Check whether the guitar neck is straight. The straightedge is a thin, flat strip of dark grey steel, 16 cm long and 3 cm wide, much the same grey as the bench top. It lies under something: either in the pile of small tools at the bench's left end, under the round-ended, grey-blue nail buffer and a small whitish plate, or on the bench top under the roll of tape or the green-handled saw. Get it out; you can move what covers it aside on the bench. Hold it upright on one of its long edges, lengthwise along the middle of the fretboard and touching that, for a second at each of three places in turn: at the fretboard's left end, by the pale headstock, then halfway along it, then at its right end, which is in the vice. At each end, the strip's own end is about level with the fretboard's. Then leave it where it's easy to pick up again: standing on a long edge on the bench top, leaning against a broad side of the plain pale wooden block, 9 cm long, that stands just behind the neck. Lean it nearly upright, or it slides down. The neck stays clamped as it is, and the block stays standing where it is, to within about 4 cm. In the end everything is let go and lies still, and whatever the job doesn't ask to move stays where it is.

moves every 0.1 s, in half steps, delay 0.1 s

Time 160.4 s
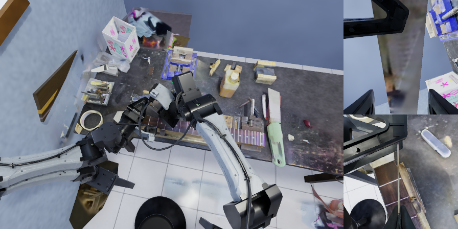C566 R488656324443578525550509586002 L475650333548509587466594509052

R499494502
R499494502
R499494502 L487498475
R499494502 L471496448
R504500499498494494499 L458490431
R510506497499488488499 L450490431503494497500
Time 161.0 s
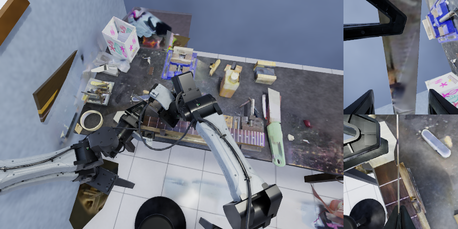C566 R488656323443579525550509586002 L473649327551509586465593510052

R514516505501478479499 L460496461501488498500
R519540507498472471499 L470502489502486499500
R522556511499468467499 L479510506501486502500
R524556512501466466499 L486510504499492502500
R526552512503466466499 L492510500
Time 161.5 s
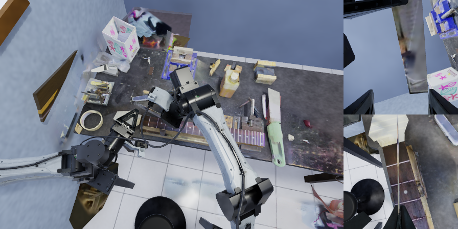C566 R491657320452587512538508592002 L468647320549506587468594511052

R526552514503464466499 L496508499
R523560515505470472499 L496504499
R515566519505476480499 L498506501
R512562507502482483499
R509554502499488488499
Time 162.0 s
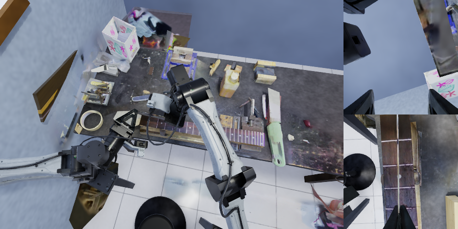C566 R495663321465594506521502598002 L468648320547507588468594510052

R506546498497494490499
R505520496500496494499
R503502497
R501490498
R499488498
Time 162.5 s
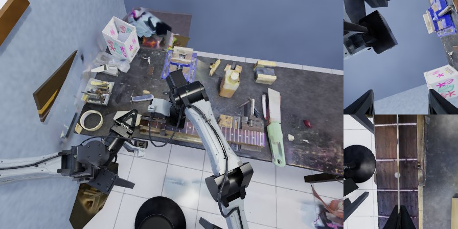C566 R496671321470595502518503598002 L468648320547507588468594510052

R499490498
R499492498
R499494496
R497496497
R498506499
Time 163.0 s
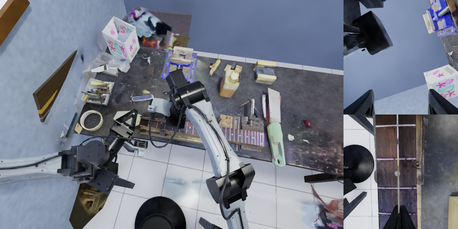C566 R497670321470595504518501598002 L468648320547507588468594510052

R500514500
R502520499
R501520498
R501514498
R501510498
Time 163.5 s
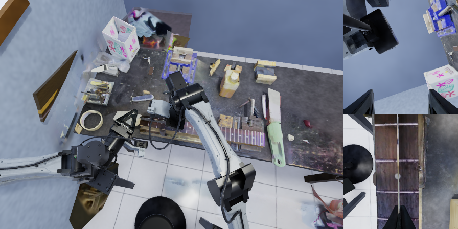C566 R496672321470595505517501599002 L468648320547507588468594510052

R501510498
R501510498
R502510499
R502510499
R502510499
R502510499
R502510499
R502508499
R502508499
R500508500
R500508500
R500508500
R500508500
R500508500
R500508500
R500508500
R500506500
R500508500
R500506500
R500506500
R510484497
R520462497
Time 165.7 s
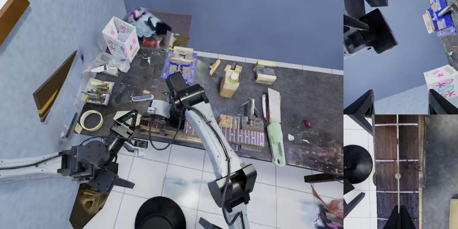C566 R496672320470595505517501599002 L468648320547507588467594510052

R546462500
R566466505509500504499
R589466499509500504499
R606462494510502499499
R607462496513500501499
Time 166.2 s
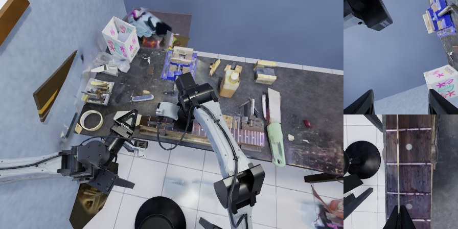C566 R505672317469595498517508598002 L468648320547507588467594510052

R600462496515498500499
R598462494515498500499
R598462494514496498499
R592464494514496498499
R565464497515496500499
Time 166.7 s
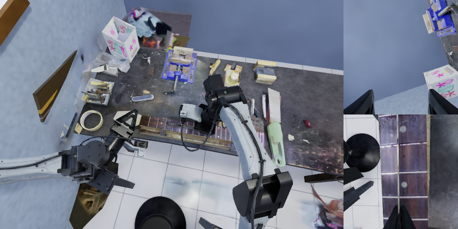C566 R524672315469595498518508598002 L468648320547507588467594510052

R557468495515496500499
R550472495515496500499
R550474495514498498499
R547476498512500499499
R535476501512500499499
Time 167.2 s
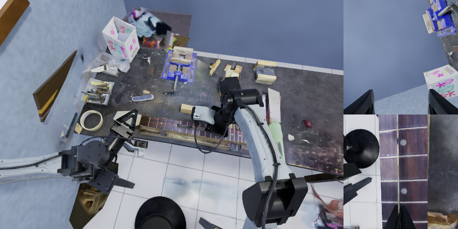C566 R533672313469595499517507598002 L468648320547507588467594510052

R527482501512500499499
R521490501510500497499
R519490501510500497499
R519490503508500498499
R519490503508500498499
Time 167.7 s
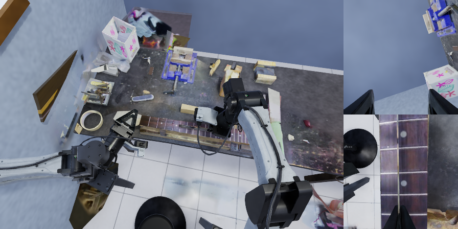C566 R535672313468595501516505599002 L468648320547507588467594510052

R519490503508502498499
R519490503506502498499
R519490503506502498499
R518490504505502496499
R513490501
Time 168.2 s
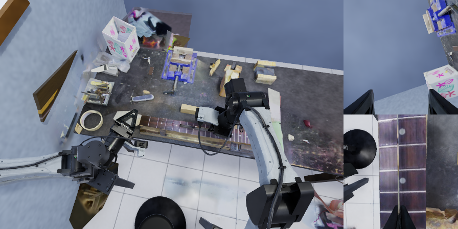C566 R536672313468595502517504599002 L468648320547507588467594510052

R508490500
R508490500
R506490500
R501496502
R498502501
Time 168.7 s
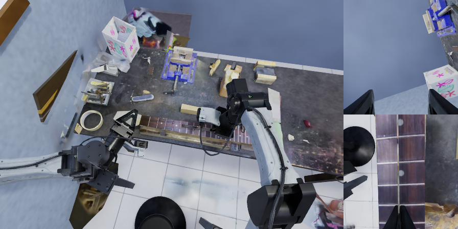C566 R538672313470595502517503598002 L468648320547507588467594510052

R496508501
R496512501
R496512501
R496510501
R496510501
